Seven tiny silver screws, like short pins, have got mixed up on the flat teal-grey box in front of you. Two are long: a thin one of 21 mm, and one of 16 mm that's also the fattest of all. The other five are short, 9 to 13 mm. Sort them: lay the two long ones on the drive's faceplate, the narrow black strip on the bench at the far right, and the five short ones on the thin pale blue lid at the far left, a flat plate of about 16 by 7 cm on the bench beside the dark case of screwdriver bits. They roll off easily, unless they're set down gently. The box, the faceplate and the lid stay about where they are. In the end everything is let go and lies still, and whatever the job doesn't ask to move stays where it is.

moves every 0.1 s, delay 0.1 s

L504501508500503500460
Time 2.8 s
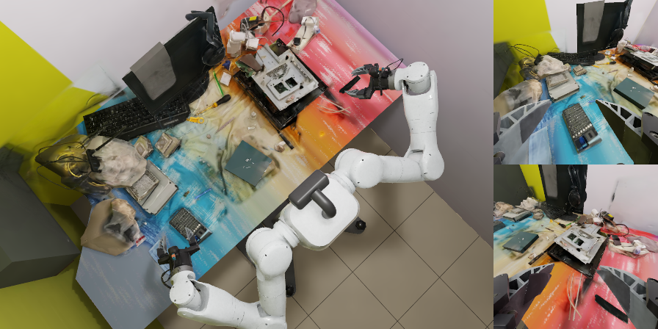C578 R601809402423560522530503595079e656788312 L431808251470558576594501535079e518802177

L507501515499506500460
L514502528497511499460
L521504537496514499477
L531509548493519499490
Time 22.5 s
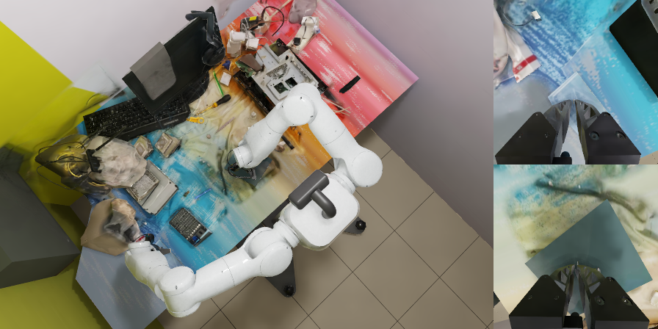C578 R500864323500600499463501593004e540737350 L401871229500600500599500513008e451747209

R499502503
R499499503 L500497500
R500495502 L500493500
R505490503 L499484500
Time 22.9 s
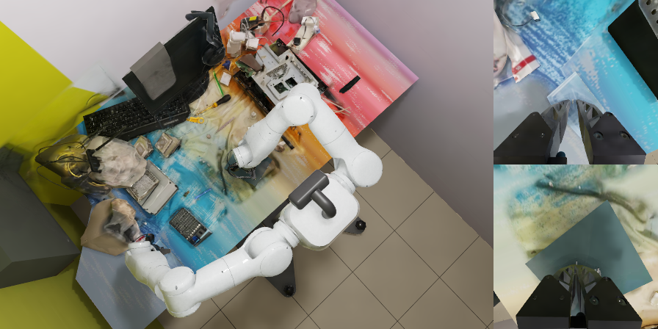C578 R500864324500600499463501593000e541737350 L401870229500600500599500513010e452746209

R509486505 L498477500
R509486505 L497476500
R508487504 L498479499
R505492502 L498487499
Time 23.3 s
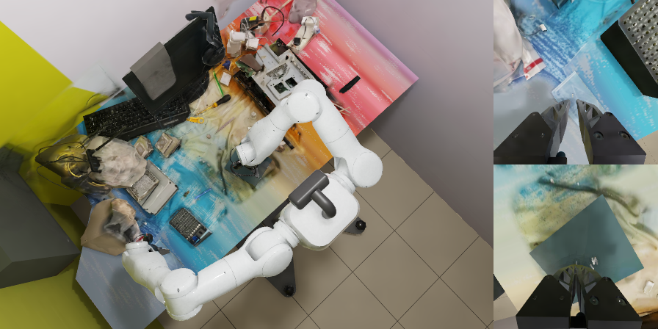C578 R503859326501600499463501593000e544733351 L402862229500600500599500513010e453741209

R501496500 L498495499
hold
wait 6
R502493502 L503493503500502500500
R504486504 L505486506500503500500
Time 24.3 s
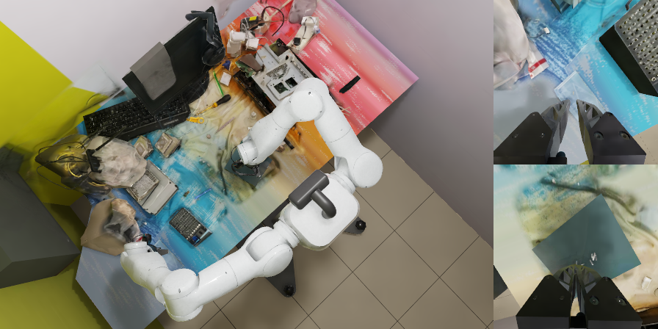C578 R504857326500600499463501593000e546731352 L401860229500600500599500512010e454738209

R512477512501502501500 L514479516500506500500
R520472519501503501500 L522476523500509500500
R533471531500505500500 L533476535501512500500
R542473539500505500500 L541479543500514500500
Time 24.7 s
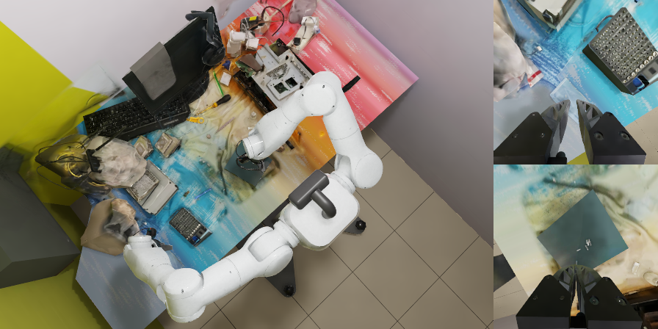C578 R511848331500600499465501594000e556724354 L408851236500600499600500503010e458730210

R549477544501506500500 L549483550500516499500
R552481545501506500500 L551485553501516499500e507490501
R554486546500507500500 L552489554501516500500e502497500
R554489546500507500500 L551491557502517500500
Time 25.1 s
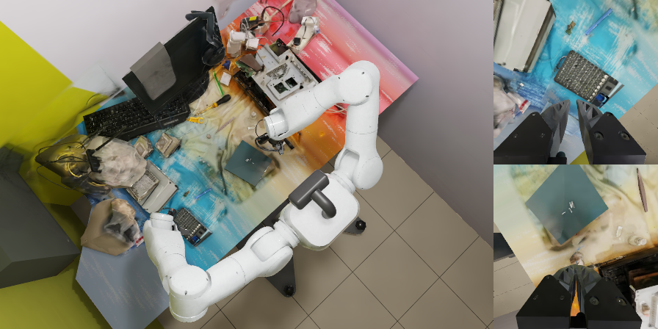C578 R531839349500600500470500596000e581717359 L427845255500600498598500482010e461723213

R554492547500507500500e559494491 L553495556501517499500
R554494547500507501500e552495486 L552497554500517500500
R555496548500507501500 L554499554500517500500e486506533
R555497548500508500500 L554501554501517499500e487506542
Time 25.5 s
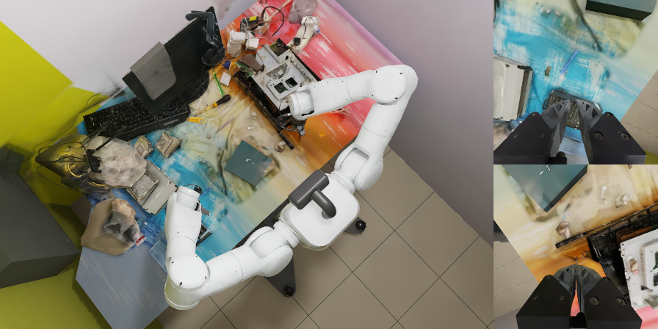C578 R553837368500600499477501597000e604715357 L447842277499600499592500461010e458723222

R556500549501508500500 L554503555501518499500
R556502549501507500500e527505491 L553505553500517500500
R557505548500507500500e523509496 L554508553500517499500
R555507548500507500500 L552510553500517499500
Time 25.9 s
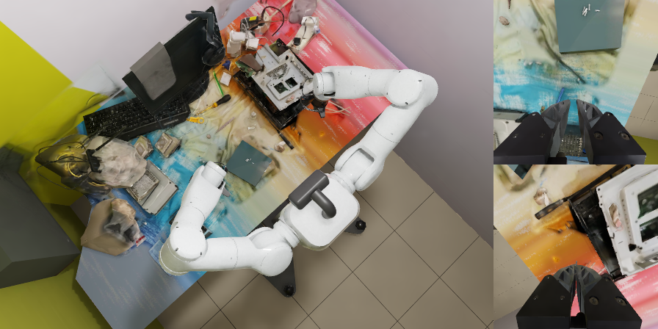C578 R575837387500600499485501599000e617717353 L468843299500600499580500440010e456724243

R556510547501507500500 L549513552501516500500
R557512547501506500500 L548515551501515500500
R558518545500506499500 L542518543500513499500e523512556
R557521545500507498500 L535519536500512499500e524512547
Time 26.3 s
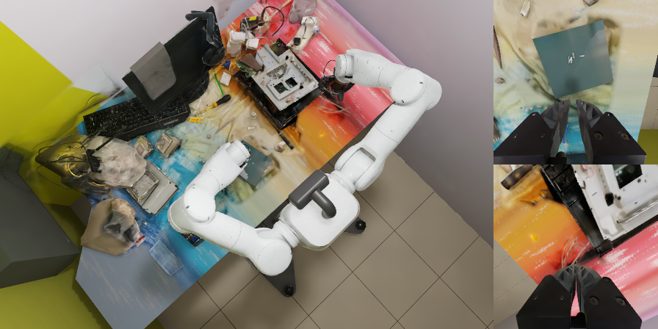C578 R596840407499600500492500600000e622723355 L487849319500600500565500424010e461729268

R555527541499507499500e512540518 L524520526500509500500
R551530539500506499500e513546517 L518520520501507500500
R540532532500505500500 L510516511501504500500
R533533525500504500500 L506511506500503499500
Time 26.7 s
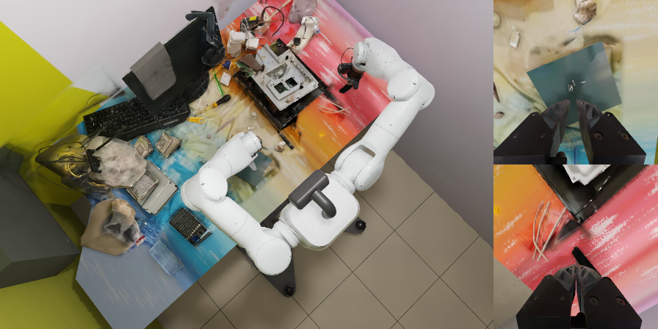C578 R616850424500600500500500600000e625737362 L496856329500600499556500417010e467734282

R524532516500503499500 L502505503
R517529509499503499500 L500502501
R510521503 Le505496503
R508515500 Le506495503
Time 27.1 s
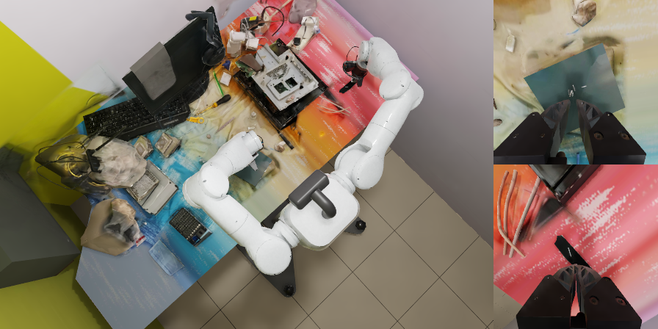C578 R623861430499600500504500600000e624750366 L498858330501600499554499416010e468736284

R503508500 L499500502
R502503500
hold
hold
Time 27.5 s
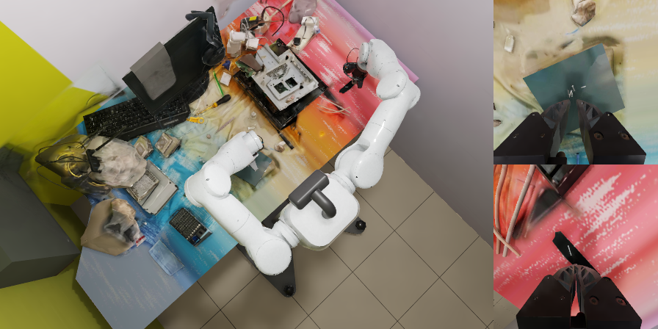C578 R625864430500600499504501600000e623753367 L497859330501600499554499416010e470735285

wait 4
R499501500500498500510
R497501499500496500510
R497502498500495499507
R496502497500494499500
R495501497500494500500
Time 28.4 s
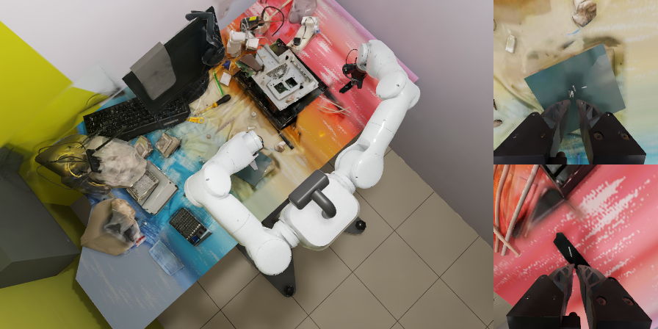C578 R624865430500600500499500600009e623752367 L497859330501600499554499416010e470735285

R495501498500494500500
R496502498500494500500
R496502498500494500500
R497501498500496500500
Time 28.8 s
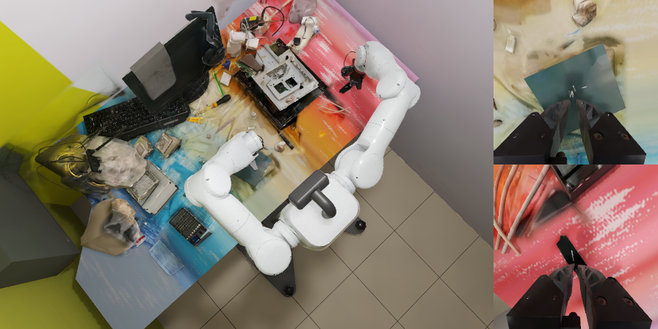C578 R622866429500600500490500599009e623752367 L497859330501600499554499416010e470735285

R497501498500496500500
R497502498500495500500
R497502498500495500500
R497502498500495500500
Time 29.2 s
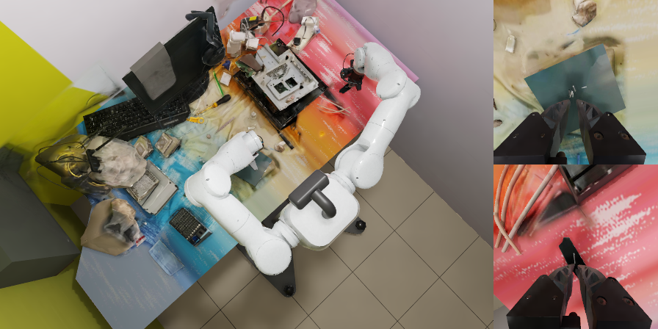C578 R621866428500600500484500599009e623751367 L497859330501600499554499416010e470735285

R496503498500495500500
R496503498500495499500
R497503498500495499500
R498504498499496500500
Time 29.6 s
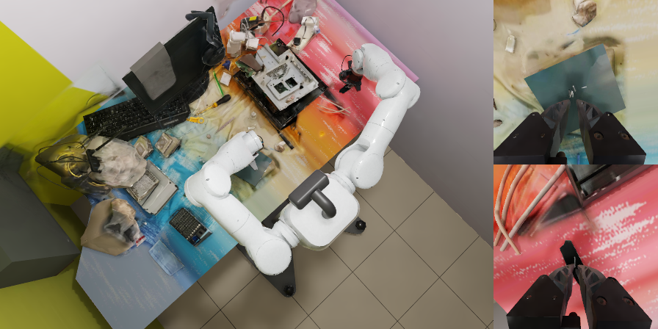C578 R619867428500600501477499597009e622751368 L497859330501600499554499416010e470735285

R500505498
R500505499
R499504499
R499503500500499500500
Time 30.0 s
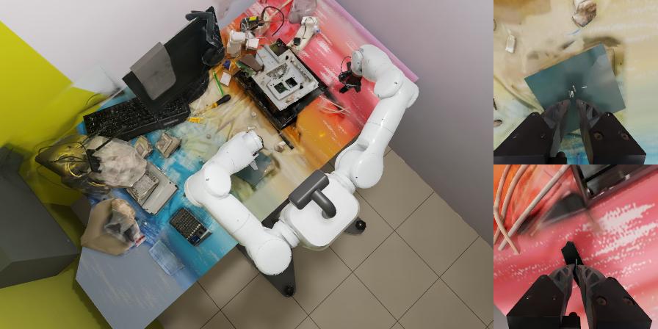C578 R619869427500600500474500597009e621752368 L497859330501600499554499416010e470735285

R499502500
R499502500
R499503500
R499503500
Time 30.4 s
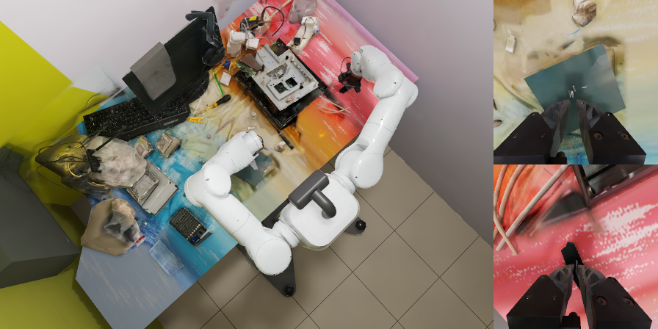C578 R619870427500600500474500596009e621752368 L497859330501600499554499416010e470735285

R499503500
R500500500
hold
hold
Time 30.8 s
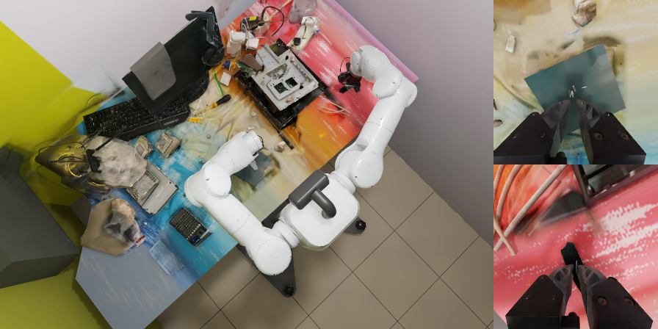C578 R619870427500600500473500596009e621753369 L497859330501600499554499416010e470735285

hold
hold
R500502500
R500502500
hold
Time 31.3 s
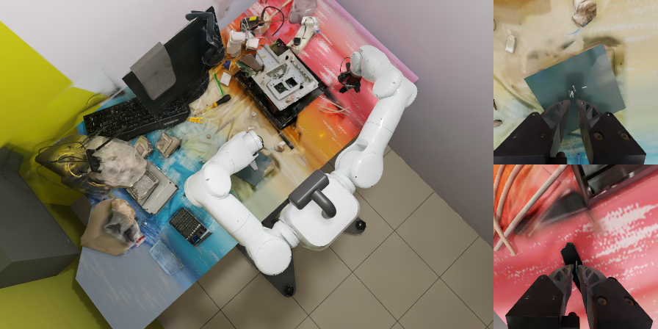C578 R619870427500600500473500596010e621753369 L497859330501600499554499416010e470735285

hold
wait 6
R500502499500500500495
R500502499500500500495
R500501500500500500495
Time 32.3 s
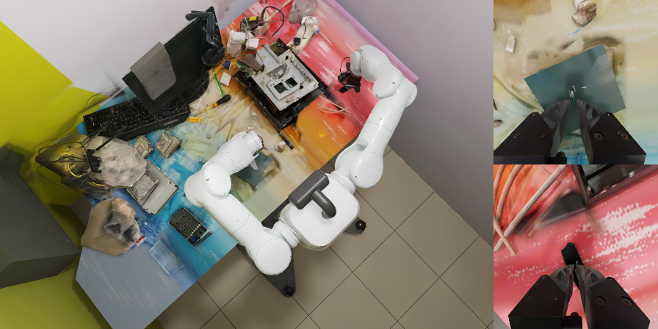C578 R619870427500600500473500596004e620753369 L497859330501600499554499416010e470735285

hold
hold
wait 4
R500498499
R500495499
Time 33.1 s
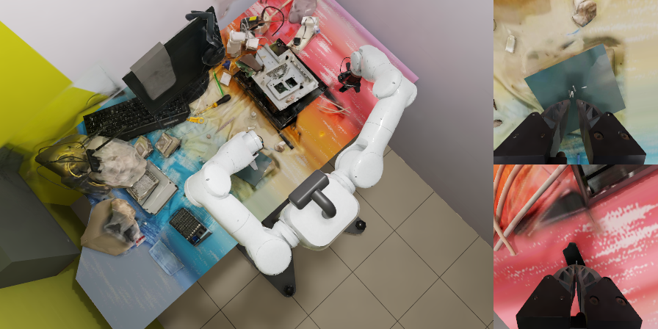C578 R619870427500600500473500596000e621752369 L497859330501600499554499416010e470735285

R505490501
R510486503
R511486504
R511487504
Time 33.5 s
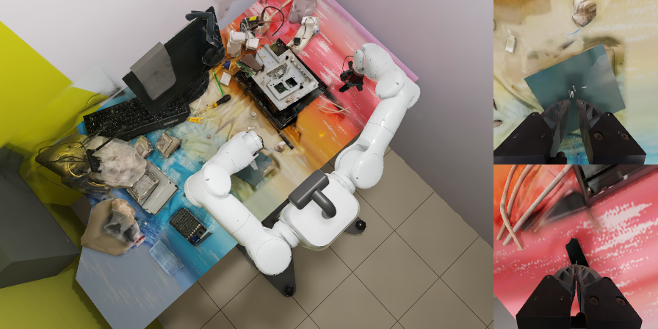C578 R621866428500600499473501596000e622751368 L497859330501600499554499416010e470735285

R507493502
R502497501
hold
hold
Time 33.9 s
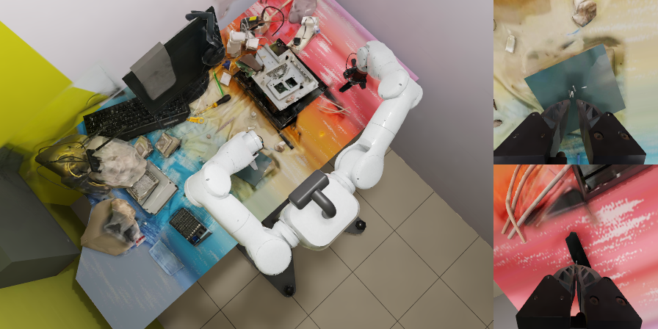C578 R623864429500600500473500596000e624750367 L497859330501600499554499416010e470735285

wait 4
R501504502 L505503502500494500500
R502507505 L510506504500488500500
R501510505 L512509505500489500500
R501511505 L511510505500491500500
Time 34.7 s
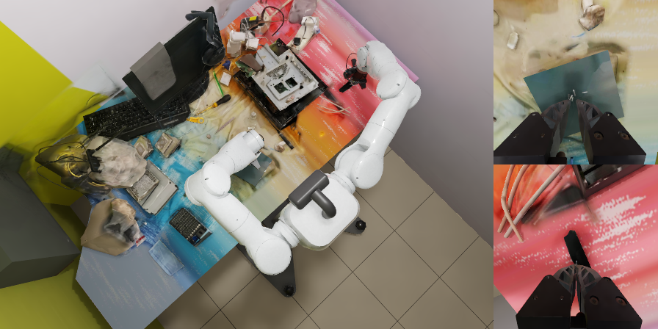C578 R624865429500600499474500596000e623752368 L500860331500600500563500422010e470737286

R500510504 L507509502500495500500e510501510
R500509502 L503508501e512496509
R499507501 L496506500
R498505501 L497504500
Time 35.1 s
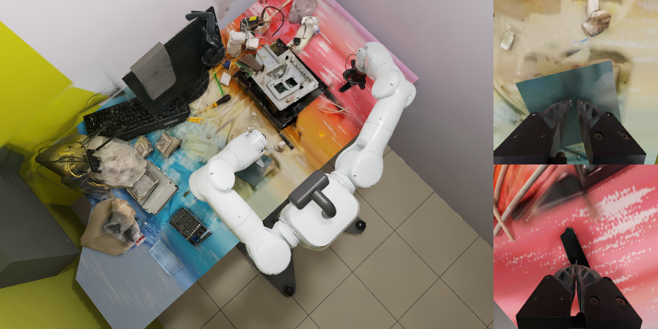C578 R625869430500600499474501596000e620755369 L502864332501600500567499426010e472739289

R498503501 L499503500
R498501501 Le507496504
R498500502 Le506495503
R498500502
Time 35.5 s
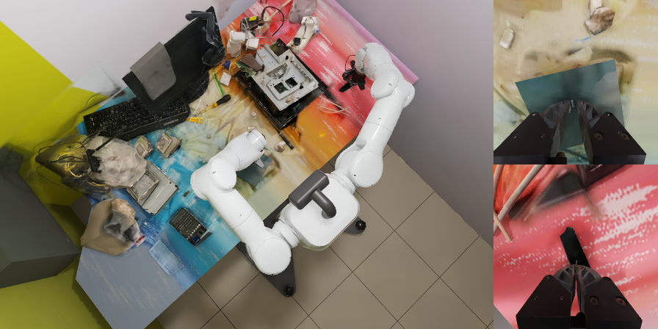C578 R625870430500600499474501596000e620755369 L502865333500600500568500426010e473739290

R498500502
R498500501
R498500501
R498500501
R498500501
R498500501
R498500501
R498500501
hold
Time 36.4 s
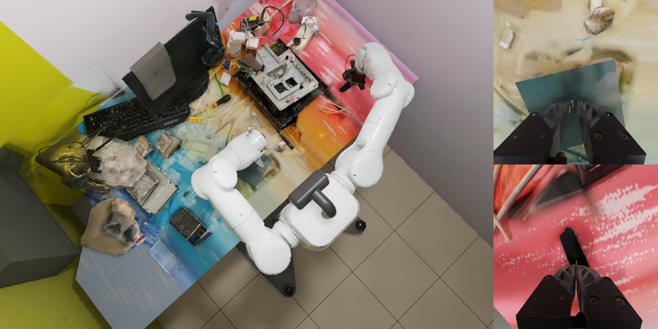C578 R624870430500600499474501596000e620756369 L502865333500600500568500426010e474738290

hold
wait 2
R500500500500500500510 L500501500500499500495
R500500500500500500510 L500501500500499500495
R500500500500500500507 L499500500500500500495
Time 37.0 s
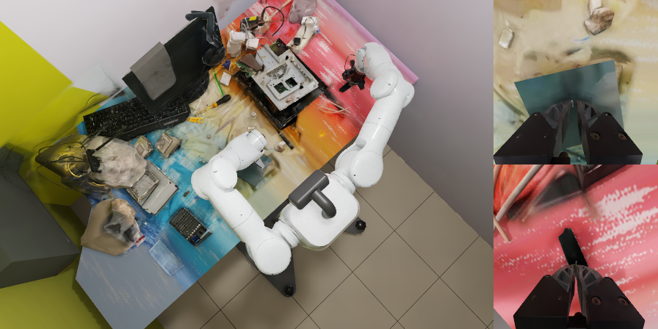C578 R624870431500600500473500596005e620756370 L502865332501600500568499427005e474738290

hold
R501497499 L498498501
R500493499 L498495501
R501484500 L495489497
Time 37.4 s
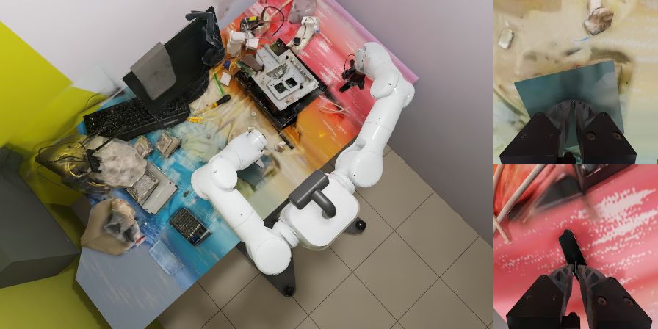C578 R623869431500600500473500596009e620755369 L502864332501600500568499427001e474738290

R502478500 L492485493500500501508
R501477502 L491486492
R500479502 L492487492
R500488501 L495492495
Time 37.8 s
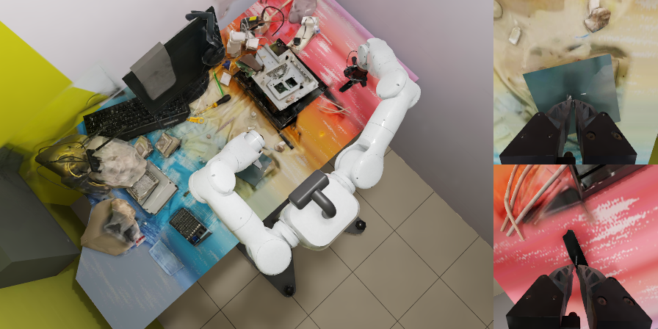C578 R624862430500600499473501596009e623751367 L500859330500600500568500427001e473734287

R501496500 L498497498
R502500499
R502500499
R502500499
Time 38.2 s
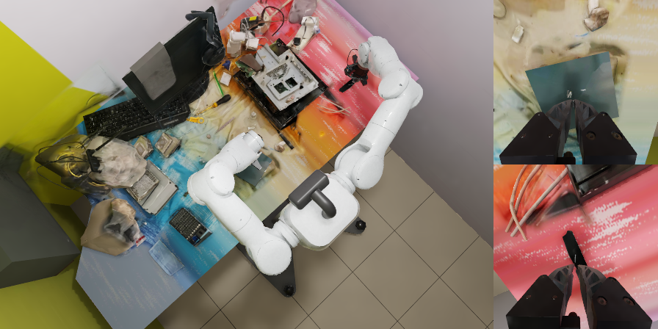C578 R623860431499600500473500596009e623749367 L499858330500600500568500427001e472732286

R502500499
R502501499
R502501499
R502500499
R502500499
R502501499
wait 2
L498493497500498500500
L495486494500497500500
L486480486501495500500
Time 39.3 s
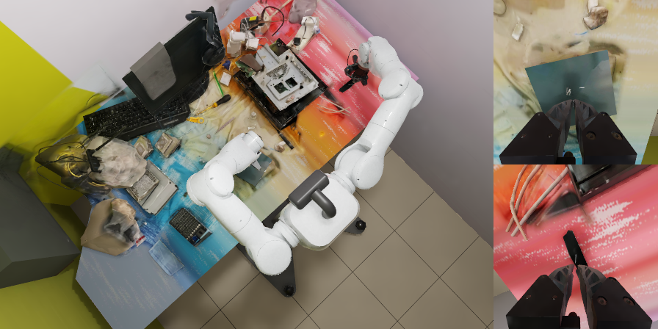C578 R624860431500600500473500596009e624749366 L498856328500600499569500428001e471731283

L479476477501493500500
L466477464500490500500
L458479455500488500500
L453484448500487500500
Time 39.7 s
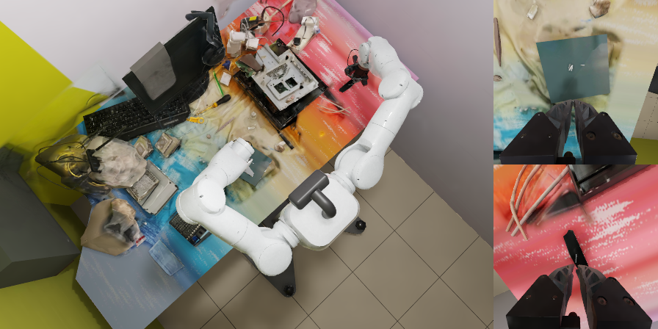C578 R624860431500600500473500596009e624749366 L487847317500600500577500436001e466723269

L452487446500487500500
L450492445500487500500
L450494445500486500500
L451497444500485500500
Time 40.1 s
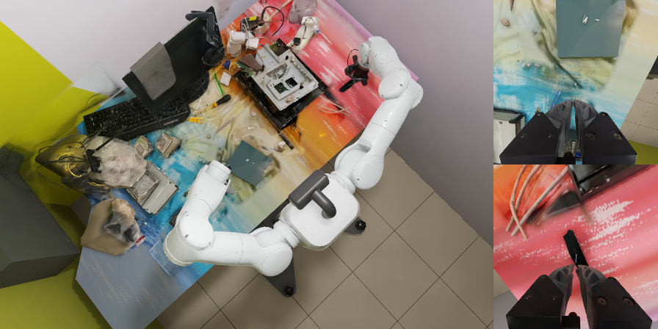C578 R624860431500600500473500596009e624749366 L467843295500600500587500451001e460718243

L450499445500486500500e501506439
L450502445500486500500e503509444
L449504446501485500500
L448506445500485500500
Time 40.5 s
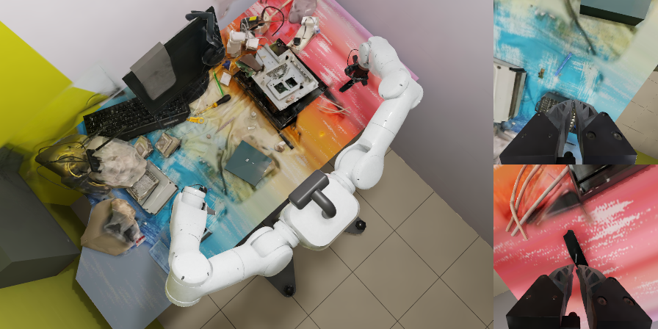C578 R624860431500600500473500596009e624749366 L447843272500600500595500468001e461720221

L447508444500485500500
L447512444500485501500e500514476
L448516444499485501500e496519478
L452521448500486500500
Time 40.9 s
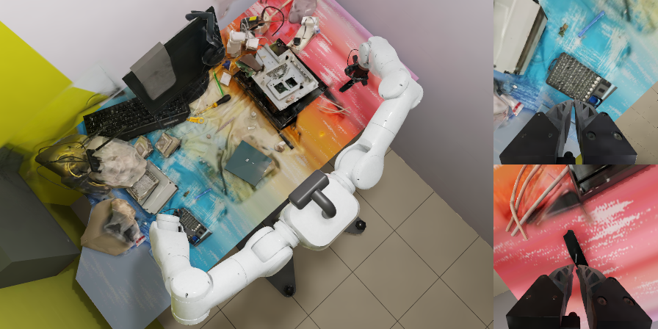C578 R624860431500600500473500596009e624749366 L427847250501600500599499487001e462723210

L452524450500487501500
L462528457499488500500
L469529464499490500500
L478528477500493500500
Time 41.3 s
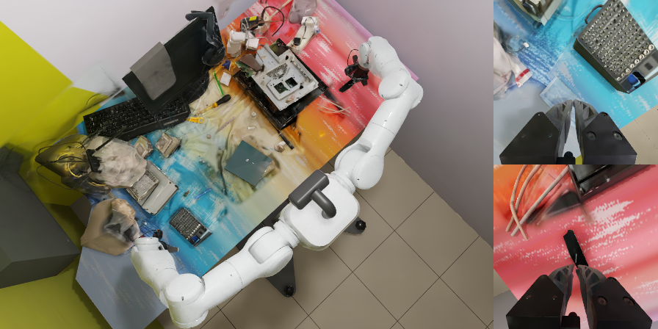C578 R624860431500600500473500596009e624749366 L410857231501600500600499504001e458734206

L485526484500494501500
L492519492500496501500
L495512496500497500500
L496505499e500509495
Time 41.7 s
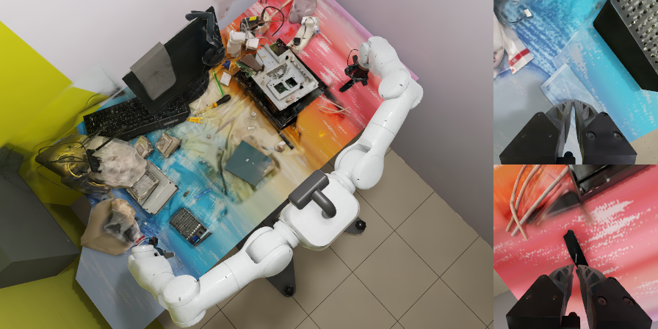C578 R624860431500600500473500596009e624749366 L406867226501600500599499512001e455743204

L498501499e501504496
L499499501
L498499501
hold
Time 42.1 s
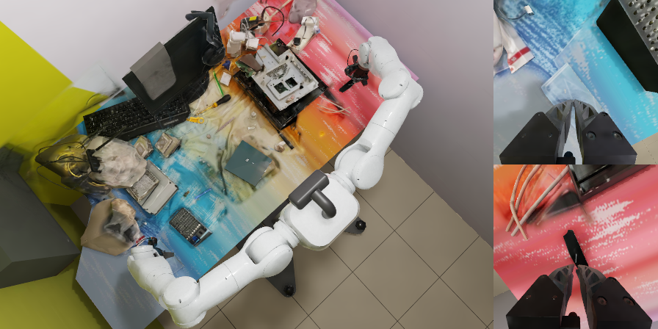C578 R624860431500600500473500596009e624749366 L405867226501600500599499513001e455745203

hold
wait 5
L500503500
L499506499
L499507499
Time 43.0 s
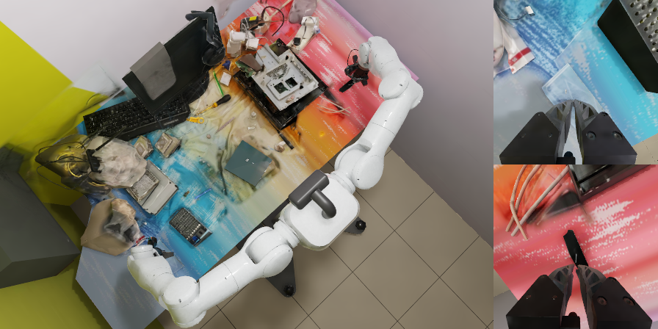C578 R624860431500600500473500596009e624749366 L405868226501600500599499513001e455745203

L500507499500501500500
L500505499
L500504500
L500502500
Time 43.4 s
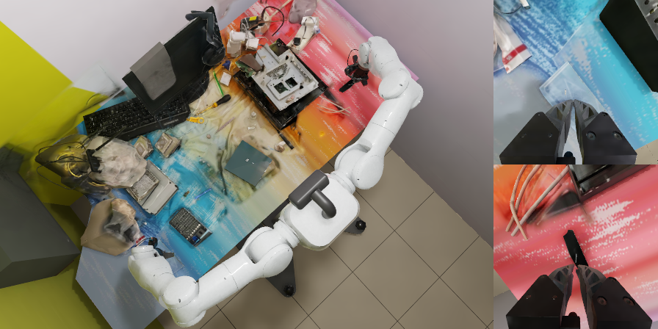C578 R624860431500600500473500596009e624749366 L405870225501600500599499512001e455747203

L500502500
L500501500500500501514
L500501500500500501507
hold
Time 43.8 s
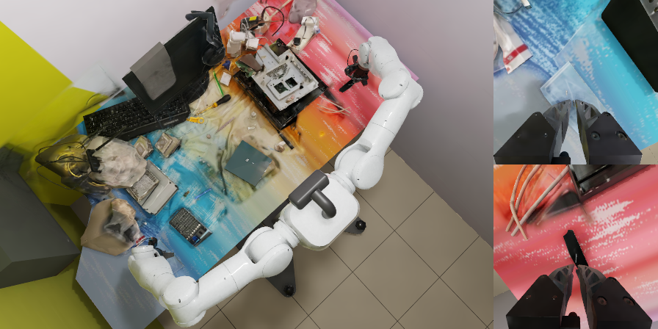C578 R624860431500600500473500596009e624749366 L404870225500600500599500512009e455748203

hold
hold
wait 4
L500497500
L500493500
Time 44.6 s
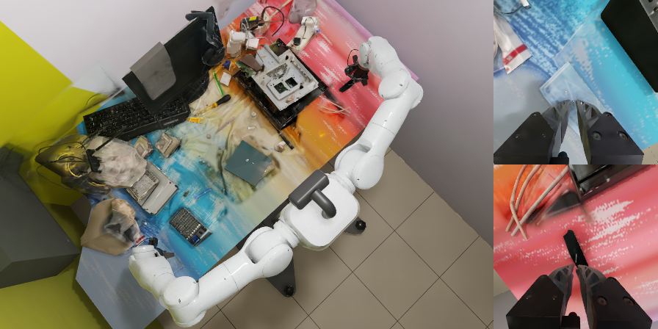C578 R624860431500600500473500596009e624749366 L405870225500600500599500512008e455747203

L501486502500502500500
L503482504500504500500
L509474512500507500500
L515468518500510500500
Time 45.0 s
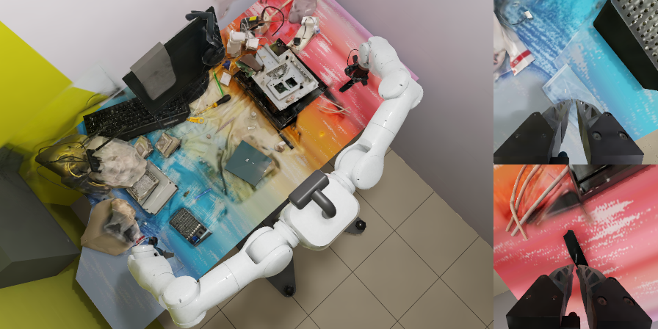C578 R624860431500600500473500596009e624749366 L406865226500600500600500508008e456742204

L526465531500513500500
L536465540500515499500
L543470549501517499500
L545475552501517500500e510482503
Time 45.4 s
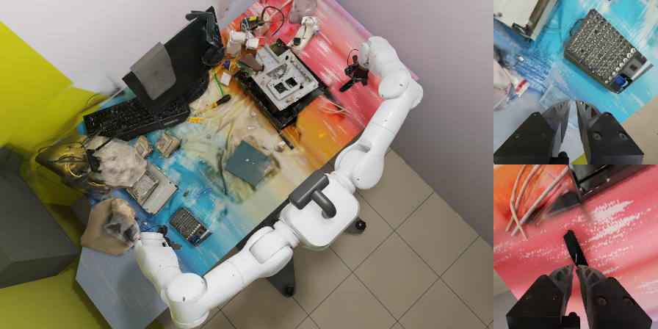C578 R624860431500600500473500596009e624749366 L418851240501600500599499490008e460729207

L547481554500518500500e505491503
L547484557501518500500
L548488558501518500500
L549491556500518500500
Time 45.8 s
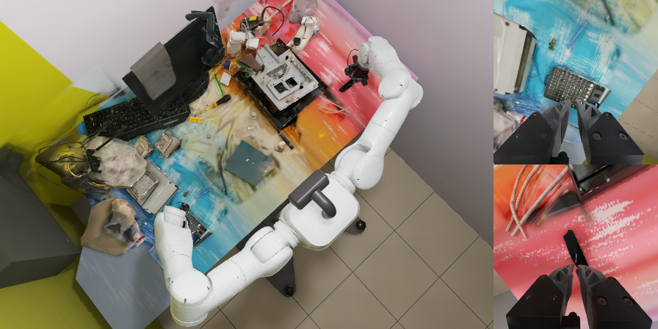C578 R624860431500600500473500596009e624749366 L436844261500600500594500466008e461724211

L550495556500518500500
L551497557500518500500e484506539
L551501556500518499500e485506549
L551503556501519499500
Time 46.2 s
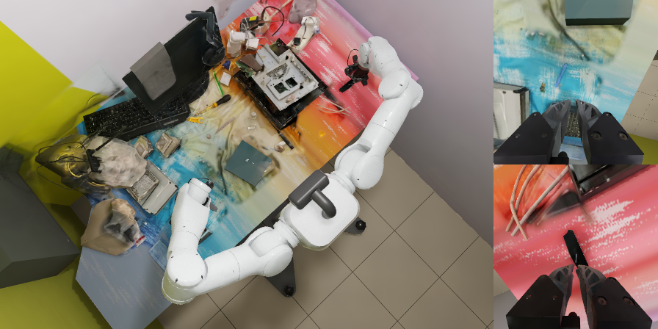C578 R624860431500600500473500596009e624749366 L455842284500600499584500445008e456725225

L550506555500518500500
L549509556500518500500
L548513554500518499500
L547516552500517499500
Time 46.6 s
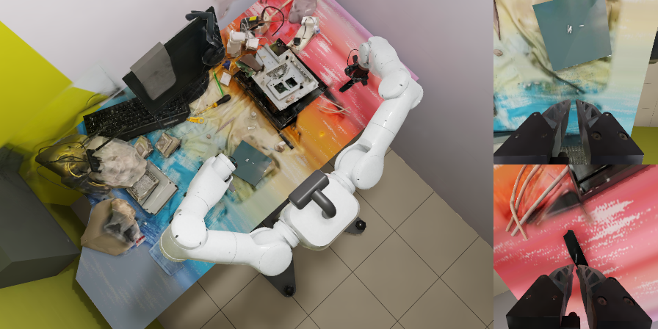C578 R624860431500600500473500596009e624749366 L475845306500600499567500426008e455727251

L539519545501514500500
L534521538501512500500
L524521526500509499500
L518521519500508499500e514513530
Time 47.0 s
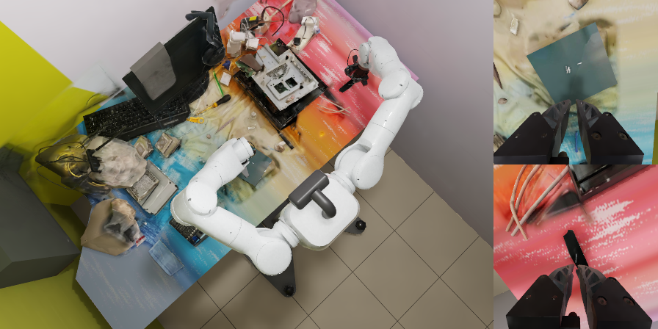C578 R624860431500600500473500596009e624749366 L490852323500600500551500414008e461733272

L509517511500505500500e511508520
L504512505
L501506502
L501502501
